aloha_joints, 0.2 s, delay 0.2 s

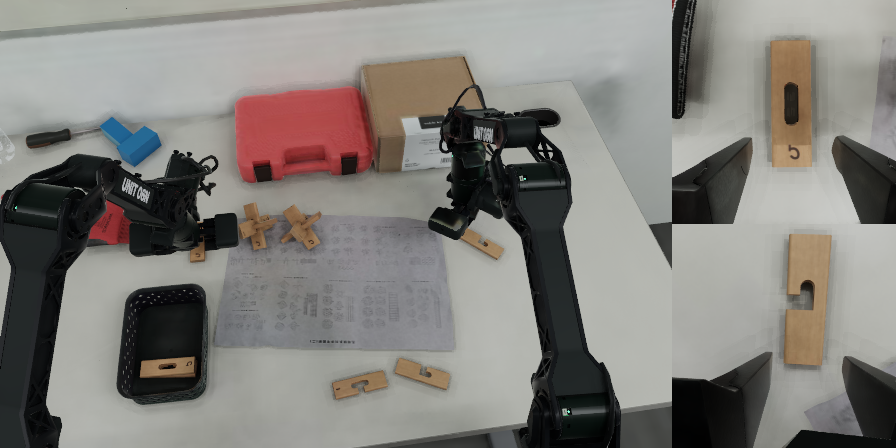R joints -3 163 121 -55 9 131, 463 -337 42, -14 -15 -98, -75 66 0, 43. L joints -17 148 81 -5 -7 -16, 460 190 42, 34 1 -94, 3 -100 0, 46. Camera -136 -28 949, 56 -5 -83, -9 -100 0
[-0.289, 2.586, 1.412, -0.088, -0.116, -0.279, 0.57, -0.056, 2.846, 2.112, -0.962, 0.154, 2.293, 0.54]

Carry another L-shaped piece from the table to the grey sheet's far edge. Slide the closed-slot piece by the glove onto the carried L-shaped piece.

[-0.288, 2.600, 1.415, -0.074, -0.109, -0.273, 0.58, -0.057, 2.863, 2.126, -0.961, 0.156, 2.301, 0.54]
